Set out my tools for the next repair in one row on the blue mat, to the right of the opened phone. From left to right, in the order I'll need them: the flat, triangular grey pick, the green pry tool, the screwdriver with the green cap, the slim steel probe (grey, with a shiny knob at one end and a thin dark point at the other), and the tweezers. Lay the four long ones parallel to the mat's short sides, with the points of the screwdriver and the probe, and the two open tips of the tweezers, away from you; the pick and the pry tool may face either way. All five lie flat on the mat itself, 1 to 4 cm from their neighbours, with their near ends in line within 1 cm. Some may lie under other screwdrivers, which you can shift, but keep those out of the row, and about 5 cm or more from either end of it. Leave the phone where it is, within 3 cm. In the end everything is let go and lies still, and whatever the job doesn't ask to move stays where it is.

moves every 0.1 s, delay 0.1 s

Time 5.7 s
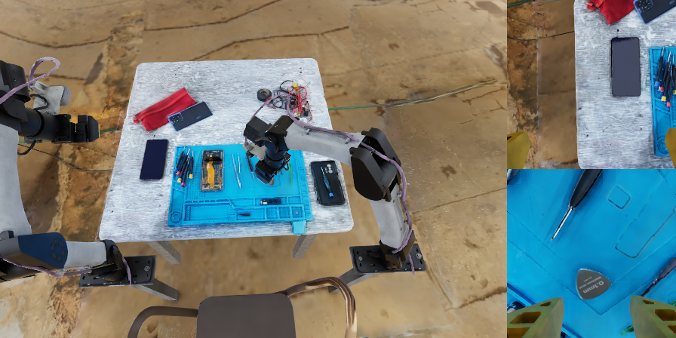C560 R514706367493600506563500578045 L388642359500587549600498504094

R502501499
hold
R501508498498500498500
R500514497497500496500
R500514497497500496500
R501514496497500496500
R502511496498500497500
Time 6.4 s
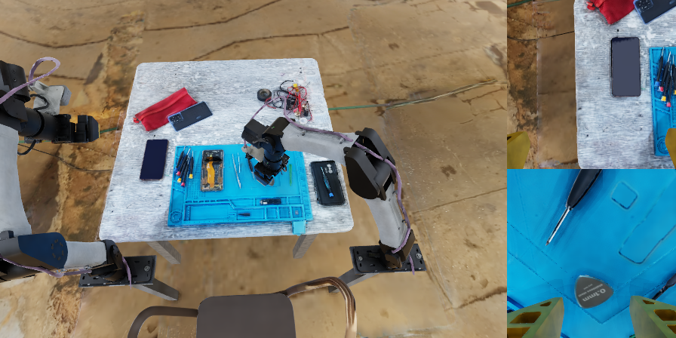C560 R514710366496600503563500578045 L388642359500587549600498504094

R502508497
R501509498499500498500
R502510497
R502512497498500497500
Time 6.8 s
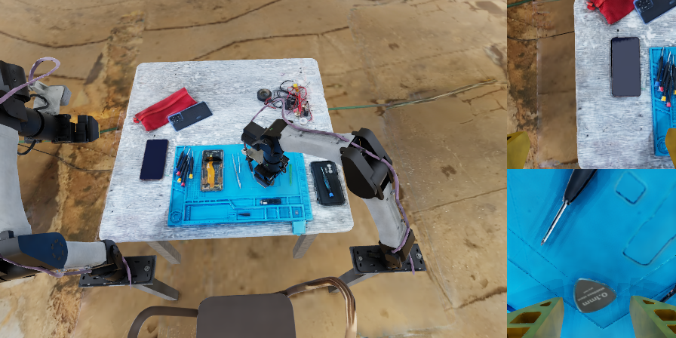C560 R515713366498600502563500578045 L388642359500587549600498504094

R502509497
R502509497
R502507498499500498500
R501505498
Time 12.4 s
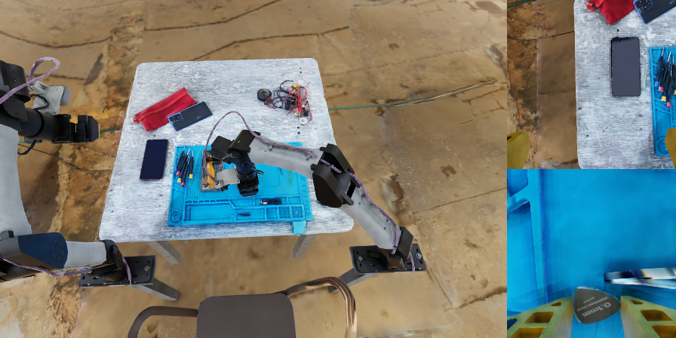C560 R496716358502600499480501598032 L388642359500587549600498504094

R499492502
R499492502
R499492502
R499492502
R499492502
R499492502
R498492502
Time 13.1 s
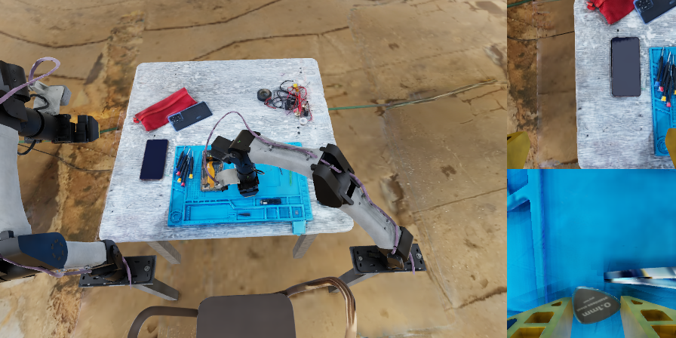C560 R496716358503600499479501598032 L388642359500587549600498504094

R498493502
R498494501
R500496500
R500497500
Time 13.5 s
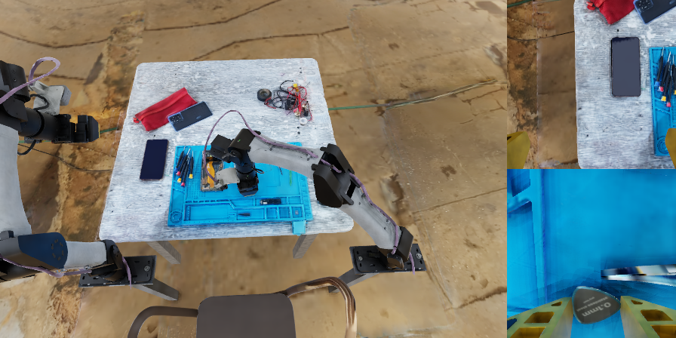C560 R496715358502600500479501598032 L388642359500587549600498504094

R500497501
R500497500
R500497500
R500497500
R500497501
R500497500
R500497500
R499497500
R500497500500500501514
R499497500500500501512
R499497500500500501507
R498497500
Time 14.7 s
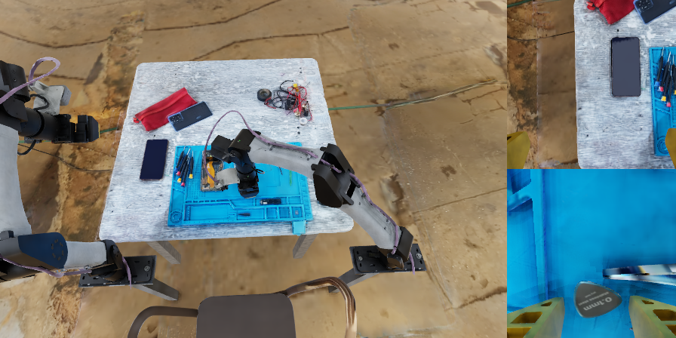C560 R496715358503600500479501598044 L388642359500587549600498504094

R498497500
R498497500
R498492501501500502500
R497488501501500503500
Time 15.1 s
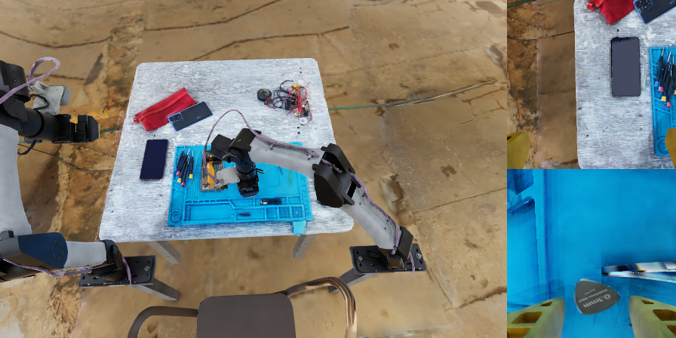C560 R496714358502600500479500598044 L388642359500587549600498504094

R496479502502500505500
R495473502503500506500
R502475503502508505475
R509481503500516503475
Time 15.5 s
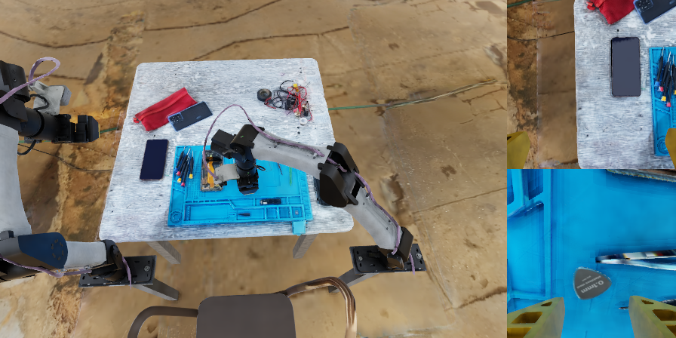C560 R495707359497600503479497598039 L388642359500587549600498504094

R515491504498523501486
R517498505497527500500
R518501507497529499500
R517501507498530500500
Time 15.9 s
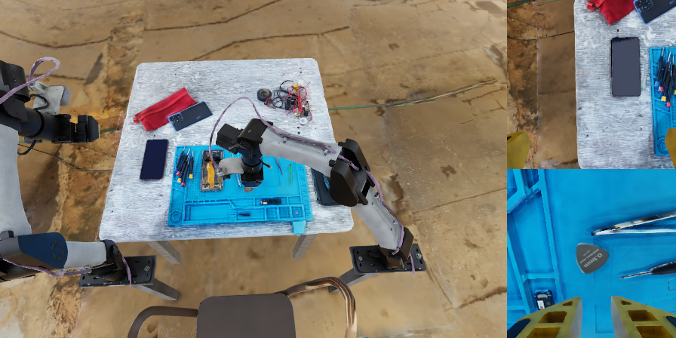C560 R499703359497600502497497600019 L388642359500587549600498504094

R516499506498530501500
R516499506498530501500
R514498507499531501500
R514500508499531501500
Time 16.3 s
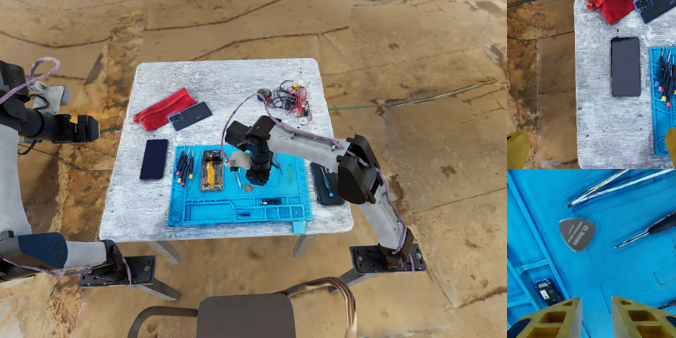C560 R506702360499600501524499597019 L388642359500587549600498504094

R515502507499531501500
R516502507499531501500
R515501507499531501500
R514501508499530501500
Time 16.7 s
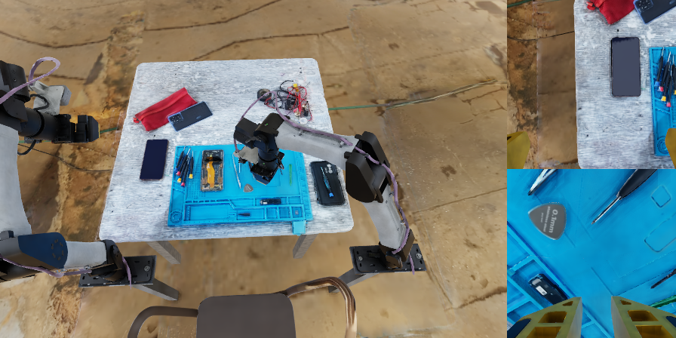C560 R512702361500600501551500586019 L388642359500587549600498504094

R514501508499530501500
R515503507499530500500
R515503507500531500500
R515503507500531500500
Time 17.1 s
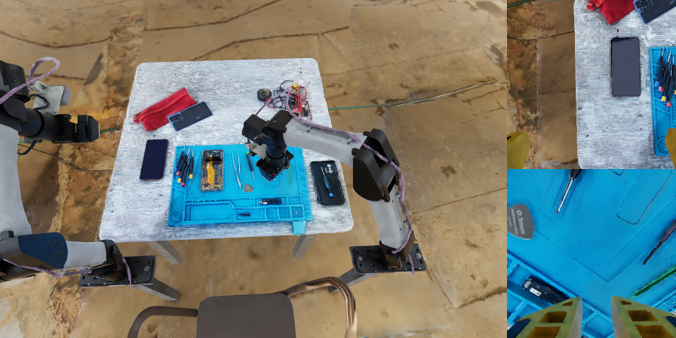C560 R517701362500600500572500569019 L388642359500587549600498504094

R516503508500531500500
R516504509500531500500
R516505509500531500500
R516505508500530499500
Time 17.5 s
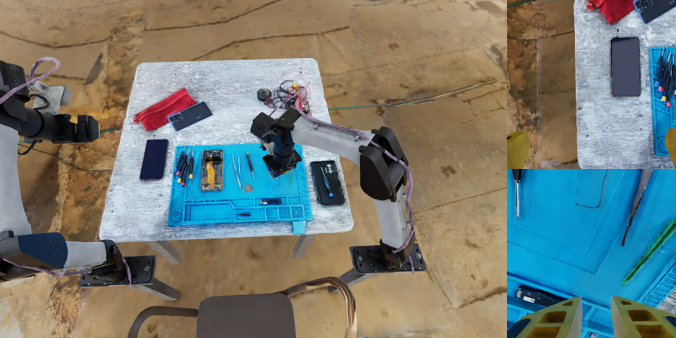C560 R523701364501600499589500546019 L388642359500587549600498504094

R515506507500530499500
R514506507500528499500
R511506506501522500500
R508507506501518500500
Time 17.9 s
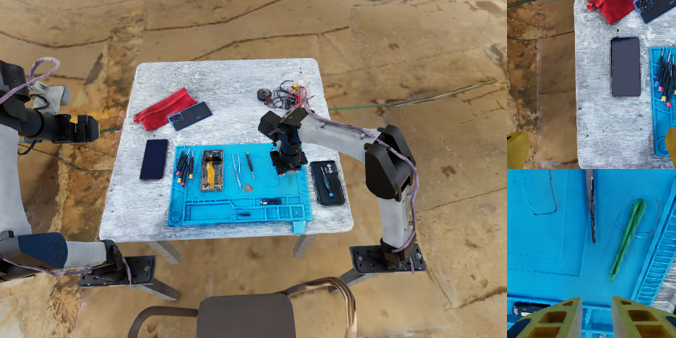C560 R527702365501600499598499521019 L388642359500587549600498504094

R506508505501515500500
R505509506501514500500
R506510506501513499500
R507509506501512499500
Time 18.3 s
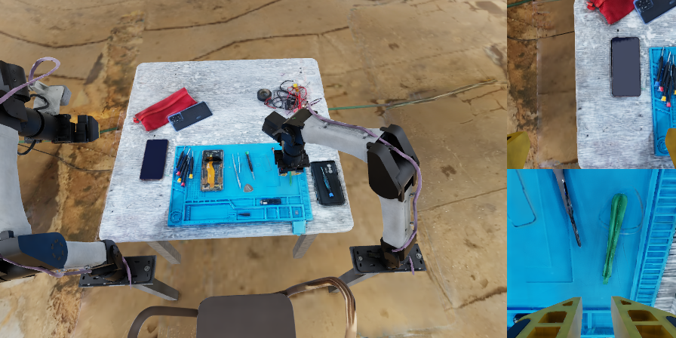C560 R530704365501600498600499507019 L388642359500587549600498504094

R505508506501510499500
R504506505501508499500
R502504505501505500500
R502503504501504499500
